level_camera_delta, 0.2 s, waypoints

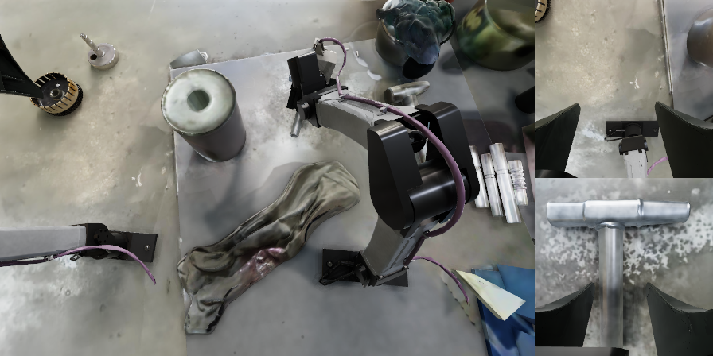R 98 610 379, 15 72 67, 96 6 -27, 60. L -459 326 241, 3 90 44, 100 0 -6, 87. Camera 630, -3 97 23, 100 3 0

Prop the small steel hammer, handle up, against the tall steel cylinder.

R497503506501502500499
